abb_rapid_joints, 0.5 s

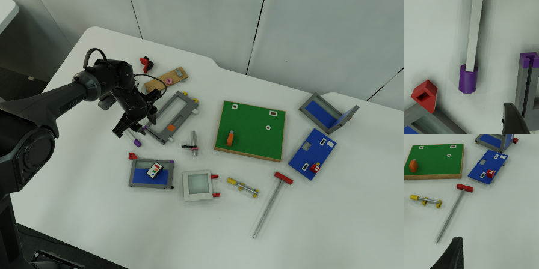R joints 3 1 -28 4 62 -3, 114 -284 282, 84 14 -53, 15 -99 -3, 100. L joints -2 129 -91 -10 58 -66, 421 254 55, -5 -15 -99, 93 -36 1, 36. Camera 164 -1 733, 38 13 -92, 31 -95 0
T_ROB_R: MoveAbsJ [2.8,1.3,-28.2,3.8,61.9,-3.3], vmax, fine, tool0;
T_ROB_R: g_MoveTo 99.8;
T_ROB_L: MoveAbsJ [-2.1,128.9,-91.3,-10.5,58.3,-65.9], vmax, fine, tool0;
T_ROB_L: g_MoveTo 36.3;

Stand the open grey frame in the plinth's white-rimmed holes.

T_ROB_L: MoveAbsJ [-2.2,130.0,-91.9,-11.6,58.2,-66.6], vmax, fine, tool0;
T_ROB_L: g_MoveTo 36.2;
